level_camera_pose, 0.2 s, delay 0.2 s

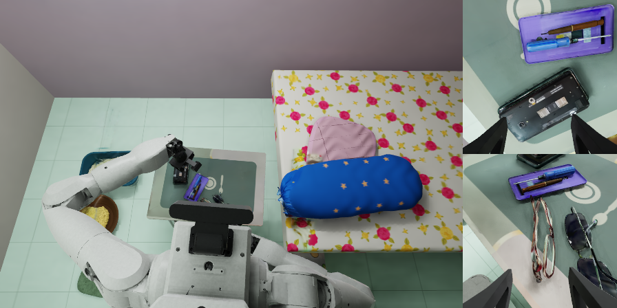R -35 1306 236, -58 53 62, 73 0 68, 51. L -205 1221 473, 13 99 -6, -55 2 -83, 56. Camera 1362, 1 92 40, 100 -1 0
R491826309442553562573500568051 L449805368513599494445502417056

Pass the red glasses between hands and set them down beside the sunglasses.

R493824308443553563574500568051
